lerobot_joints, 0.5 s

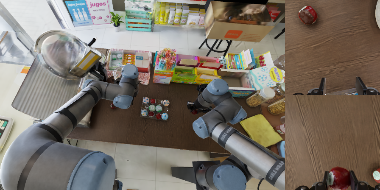R joints -61 -79 -137 -54 90 46, 358 -294 83, -1 0 -100, -30 -95 0, 36. L joints -105 -102 -115 -53 90 -83, 448 84 78, -1 0 -100, 93 -37 -1, 52. Camera 67 48 939, 43 -3 -90, -3 -100 2
{"right_j1.pos": -61.4, "right_j2.pos": -79.3, "right_j3.pos": -137.1, "right_j4.pos": -54.2, "right_j5.pos": 90.1, "right_j6.pos": 45.7, "right_grip.pos": 41, "left_j1.pos": -104.8, "left_j2.pos": -101.7, "left_j3.pos": -115.3, "left_j4.pos": -53.3, "left_j5.pos": 89.8, "left_j6.pos": -82.9, "left_grip.pos": 59}

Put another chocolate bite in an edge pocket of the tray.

{"right_j1.pos": -45.6, "right_j2.pos": -91.7, "right_j3.pos": -125.8, "right_j4.pos": -52.8, "right_j5.pos": 90.2, "right_j6.pos": 61.3, "right_grip.pos": 21, "left_j1.pos": -88.5, "left_j2.pos": -94.5, "left_j3.pos": -126.4, "left_j4.pos": -49.0, "left_j5.pos": 89.8, "left_j6.pos": -77.0, "left_grip.pos": 59}
